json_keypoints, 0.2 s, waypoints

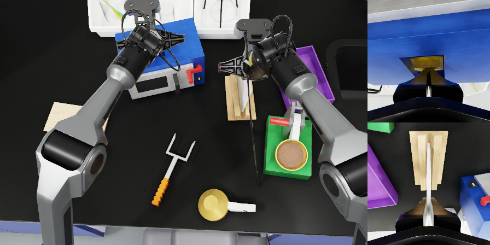R 464 -96 127, 40 10 -91, -8 99 7, 5. L 550 146 138, 64 7 -76, -12 99 -1, 0. Camera 0 3 845, 41 7 -91, 5 -100 -5
{"right": {"points": [416.4, -107.8, 236.3, 465.4, -108.7, 126.0, 463.5, -84.0, 127.8]}, "left": {"points": [472.9, 137.3, 229.9, 548.8, 156.0, 138.3, 551.2, 136.1, 138.4]}}

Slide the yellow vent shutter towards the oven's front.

{"right": {"points": [421.0, -118.1, 227.6, 465.5, -112.2, 115.8, 463.9, -92.4, 118.0]}, "left": {"points": [446.3, 127.3, 220.6, 507.0, 146.1, 118.4, 509.8, 126.3, 118.3]}}
